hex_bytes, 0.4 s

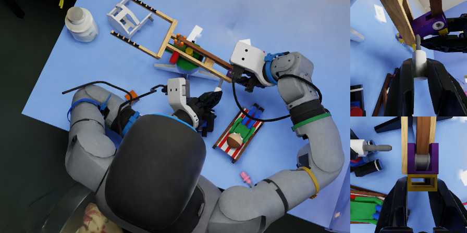R 150 879 292, -49 85 18, 37 2 93, 20. L 93 869 246, 70 35 63, 57 -80 -19, 14. Camera 1008, 0 98 22, 100 0 0

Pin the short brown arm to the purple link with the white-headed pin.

800800800800800800FFF8028748317F080682EFFF
